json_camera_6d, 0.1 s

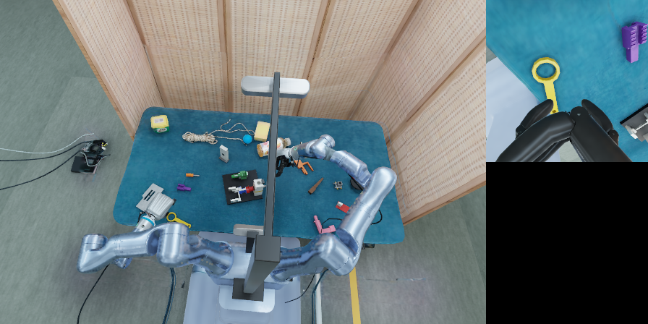R 131 50 1184, -66 74 9, -33 -40 86, 38, tips -33 97 114, -52 126 135, -52 87 95, -55 85 65, -70 83 53. L -328 209 1250, 32 40 86, 50 -84 21, 33, tips 22 98 118, 45 121 139, 38 76 82, 48 74 63, 62 70 51. Camera 1297, 2 -47 -88
{"right": {"position": [0.131, 0.050, 1.184], "rotation": [-0.675, -0.539, -0.504, -0.325, -0.396, 0.859], "gripper": 0.038, "thumb": [-0.033, 0.097, 0.114], "index": [-0.052, 0.126, 0.135], "middle": [-0.052, 0.087, 0.095], "ring": [-0.055, 0.085, 0.065], "little": [-0.070, 0.083, 0.053]}, "left": {"position": [-0.328, 0.209, 1.250], "rotation": [-0.803, -0.365, 0.471, 0.504, -0.838, 0.208], "gripper": 0.033, "thumb": [0.022, 0.098, 0.118], "index": [0.045, 0.121, 0.139], "middle": [0.038, 0.076, 0.082], "ring": [0.048, 0.074, 0.063], "little": [0.062, 0.070, 0.051]}}

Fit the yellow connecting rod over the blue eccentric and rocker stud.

{"right": {"position": [0.191, 0.054, 1.169], "rotation": [-0.603, -0.453, -0.657, -0.316, -0.621, 0.717], "gripper": 0.044, "thumb": [-0.032, 0.097, 0.114], "index": [-0.052, 0.126, 0.135], "middle": [-0.052, 0.087, 0.095], "ring": [-0.055, 0.085, 0.065], "little": [-0.070, 0.083, 0.053]}, "left": {"position": [-0.320, 0.244, 1.260], "rotation": [-0.774, -0.412, 0.480, 0.578, -0.769, 0.272], "gripper": 0.031, "thumb": [0.022, 0.098, 0.118], "index": [0.045, 0.122, 0.139], "middle": [0.038, 0.076, 0.082], "ring": [0.048, 0.074, 0.063], "little": [0.062, 0.070, 0.051]}}
